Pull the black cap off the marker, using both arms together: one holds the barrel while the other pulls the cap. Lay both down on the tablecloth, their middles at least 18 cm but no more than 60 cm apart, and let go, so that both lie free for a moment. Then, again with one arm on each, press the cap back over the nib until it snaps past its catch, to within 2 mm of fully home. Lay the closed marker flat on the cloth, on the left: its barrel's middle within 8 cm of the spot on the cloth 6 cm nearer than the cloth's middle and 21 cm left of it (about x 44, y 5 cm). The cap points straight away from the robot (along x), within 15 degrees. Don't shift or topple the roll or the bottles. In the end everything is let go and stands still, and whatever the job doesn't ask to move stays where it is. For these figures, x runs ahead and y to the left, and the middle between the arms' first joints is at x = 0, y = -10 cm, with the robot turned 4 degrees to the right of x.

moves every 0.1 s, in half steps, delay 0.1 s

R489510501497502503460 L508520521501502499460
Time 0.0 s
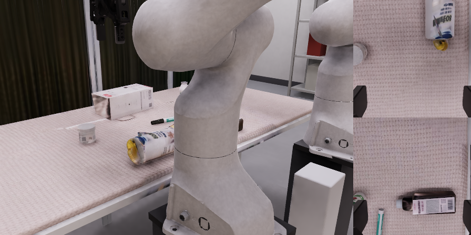C518 R555515527498600500562501422085e631432435 L461517445500600500564500423085e536432355

R477522501496502504460 L515540540504504496460
R470530503495502506461 L520554556504504493460
R472528504496502507470 L517552553503502494470
R476522503496502507480 L516542547504502496480
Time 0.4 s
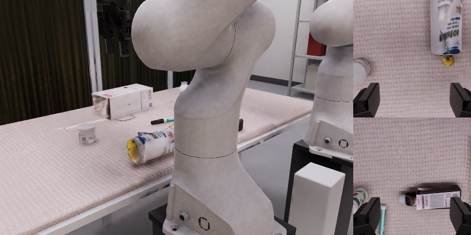C518 R550519527495600497561501421058e629430439 L464525453503600502562500421058e531429359

R476524500496502507489 L519542547504504496489
R472528501493504507500 L518546549504504496500
R470528503493504507500 L517550553504504496500
R480518504496502504500 L512534538
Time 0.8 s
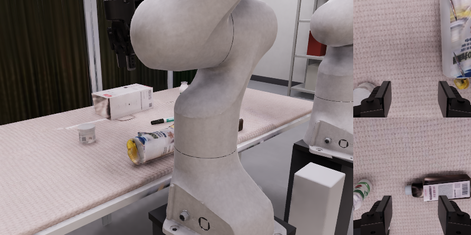C518 R545524527489599494559501419042e627428443 L468534463506600504559500420043e525426367

R477518501497500506500 L512532535503502494500
R473522500496502507500 L516536542503502494500
R468534503495504509500 L521552554504504493500
R478524504496502504500 L513538539
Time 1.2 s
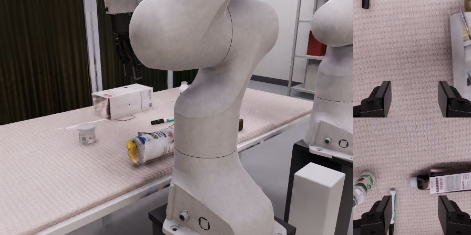C518 R540529527485598491557502418042e624427447 L471543471510599506558499418043e518424376

R479520502495502506500 L510530536503502497500
R472520501495502509500 L515532540504504496500
R466532504495502509500 L521552554505504494500
R476524503496502504500 L512540538
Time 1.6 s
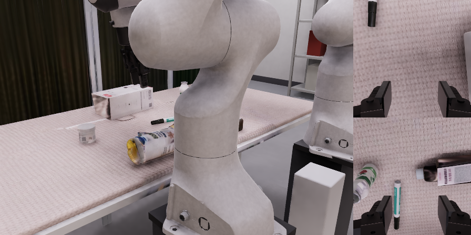C518 R535534528480597488556502417042e620425452 L474550480513599508556499417043e513424386

R477520501495502506500 L509530535503502497500
R473520503495502509500 L516532542503504494500
R468532503495502509500 L522552556504504493500
R476524503496502504500 L513542539
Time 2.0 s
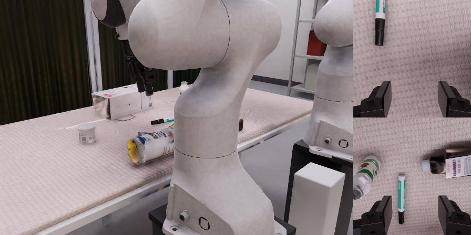C518 R530539528475596485554501416042e616424458 L477558488516598509554499416043e507425397

R476518503496502504500 L510532536504502496500
R475520504496502507500 L515532540504504496500
R469532504495502509500 L521548551504504496500
R476526503495502506500 L515540538503502497500
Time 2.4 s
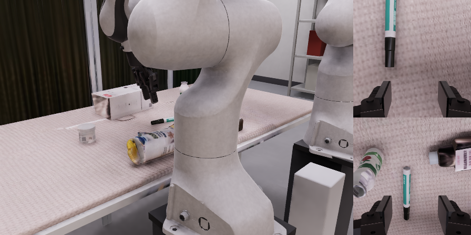C518 R525544528471594483553501415042e611424463 L480567496519597511552499415043e503429408

R480514504496502504500 L507528525
R482510502497502506500 L505524518503502497500
R482516502 L507532520
R485516502497502503500 L505528518
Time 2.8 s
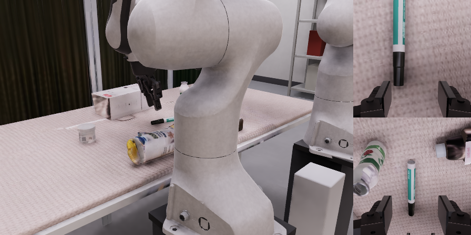C518 R521547528468593481551500414042e607424467 L482573501521597512551500414043e500432416

R489510503 L502516513
R492506503 L505512510
R493506502500500503500 L505514510
R492506500 L505514510
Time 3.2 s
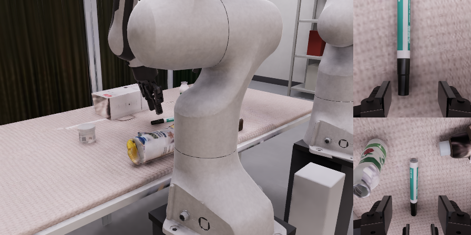C518 R520550529467592480551500414042e604424469 L483577504521597512551500414043e498435420

R492508500497500503500 L503514511501500499500
R493508502 L505514510
R493506502 L502510507
R496500502 L500504503
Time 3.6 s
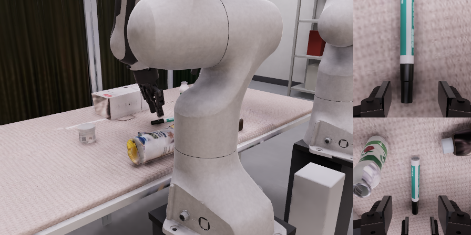C518 R518551529465592480550500414042e603424470 L483580505522597513551500414043e497436422

hold
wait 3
L499504501
L496510504
L496514507
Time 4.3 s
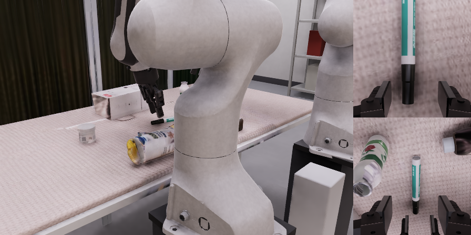C518 R518551529465591479551500414042e602424470 L483580506522597513551500414043e497437423

L496514507
L496514507
L496512504
L497514506
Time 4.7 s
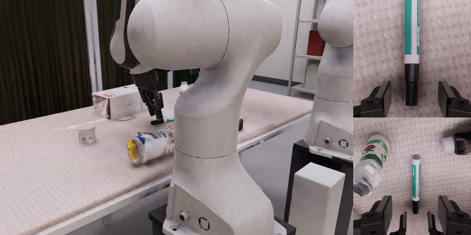C518 R518551529465591479551500414042e602424470 L482583507522597513551500414043e495438425

L499514504
L500514503
L499514501
L499516501
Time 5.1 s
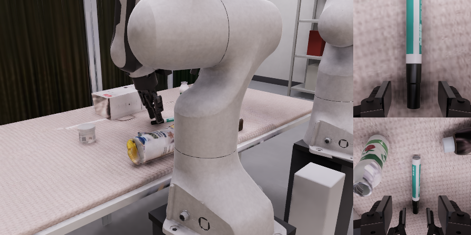C518 R518551529465591479551500414042e602424470 L482585507522597513551500414043e495440427

L500514503
L500514503
L500512503
L499514501
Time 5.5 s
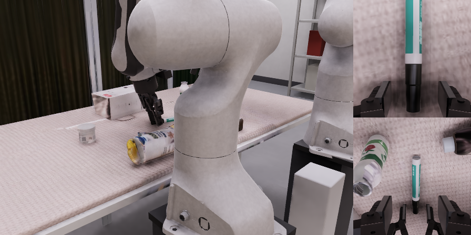C518 R518551529465591479551500414042e602424470 L482588507522597513551500414043e494441428

L499514501
L500500500
hold
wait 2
L500498500500500500460
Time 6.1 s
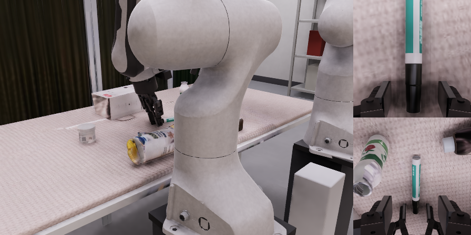C518 R518551529465591479551500414042e602424470 L482588507522597513551500414043e493441428

L500494500500500500460
L500496500500500500460
L500500500500500500470
L500502500500500500479
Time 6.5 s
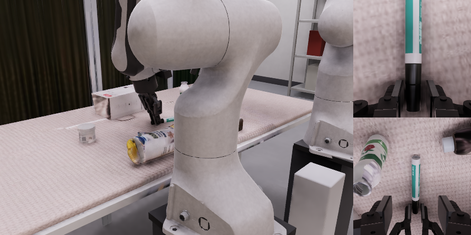C518 R518551529465591479551500414042e602424470 L482587507522597513551500414018e494441428

L500502500500500500485
L500502500500500500485
L500502500500500500485
R484512482 L497490494
R467522468 L492476490
R454532455 L486468482
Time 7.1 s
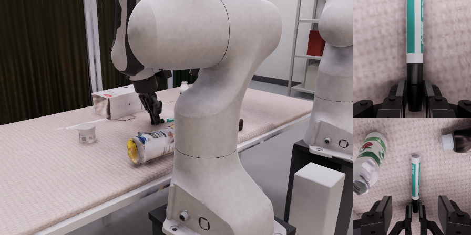C518 R516552527465591479551499414042e601425471 L482587506522597513551500414014e494440427

R453532457 L485468478
R466522469 L488482481
R465522468 L488490478
R460524464 L483494474
